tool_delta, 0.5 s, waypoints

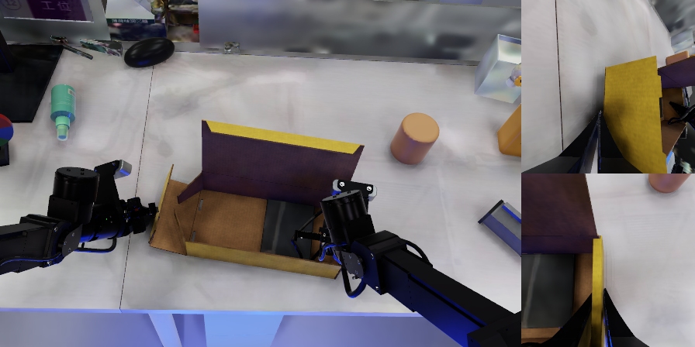R 205 820 361, 8 84 53, 99 -1 -14, 8. L -139 832 398, 59 66 48, 77 -63 -9, 0. Camera 857, 6 86 51, 100 -7 0

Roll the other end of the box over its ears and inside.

R500500500500500500492 L496510499493497498501
